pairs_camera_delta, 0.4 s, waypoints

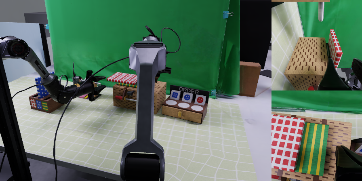R 92 -52 1003, 14 58 80, 96 11 -24, 0. L -156 -40 1029, 68 -28 67, 1 -92 -39, 38. Camera 490, 0 -92 -39

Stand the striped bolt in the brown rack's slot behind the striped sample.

L: position x=+4 y=-4 z=-1 rotation rx=+0.1 ry=+0.9 rz=-0.8 grip=+1
